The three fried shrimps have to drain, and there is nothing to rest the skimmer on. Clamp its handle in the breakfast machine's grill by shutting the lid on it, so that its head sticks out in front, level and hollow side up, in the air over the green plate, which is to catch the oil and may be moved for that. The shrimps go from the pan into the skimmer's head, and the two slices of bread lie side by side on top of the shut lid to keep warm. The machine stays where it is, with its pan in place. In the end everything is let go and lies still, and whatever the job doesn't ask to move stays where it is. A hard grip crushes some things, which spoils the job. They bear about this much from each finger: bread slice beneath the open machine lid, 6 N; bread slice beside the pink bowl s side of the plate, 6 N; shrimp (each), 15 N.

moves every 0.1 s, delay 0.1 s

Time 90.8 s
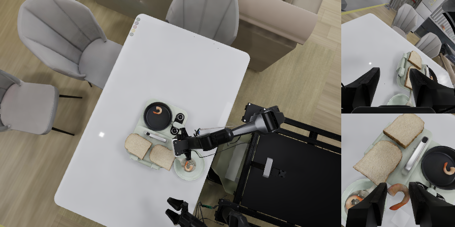C583 R505742240445583491483499599038 L495726171421547538511449585056

R516515465498483496500
R518517462498482496500
R515516469498485497500
R518517464498483497500
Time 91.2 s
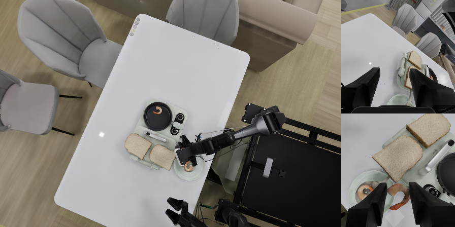C583 R510744230449584482463498593038 L495726171421547538511449585056

R520518461498482497500
R517516467498485497500
R519518464498484497500
R521522462497483496500
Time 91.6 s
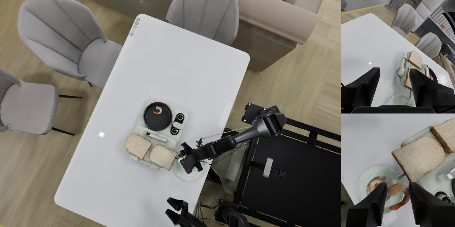C583 R515747220454585473445496583038 L495726171421547538511449585056

R517521470497487496500
R513526478497492496500
R507531486497497495500
R505534490496499495500
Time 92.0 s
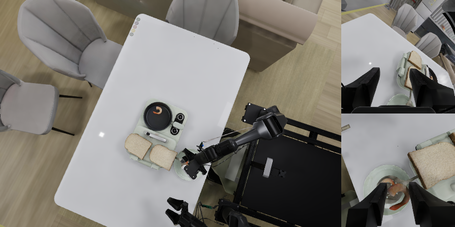C583 R519750213457585468434495575038 L495726171421547538511449585056

R504535491496500495500
R505528491496500495500
R504521493497501495500
R504516493497501495500
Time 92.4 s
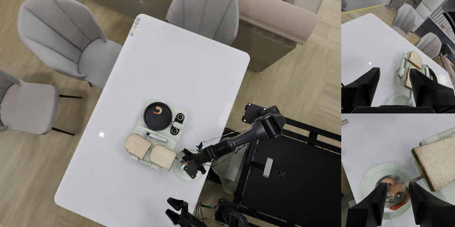C583 R519755213458585467433496574038 L495726171421547538511449585056

R504514493497501495500
R505514493497501495514
R504513494497501496511
R504511494497501496505
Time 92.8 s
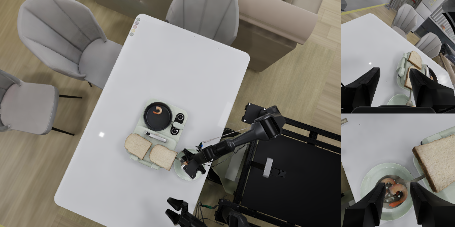C583 R519756212459585467433497574043 L495726171421547538511449585056

R503508496498500497500
R503504497
R502502499
hold
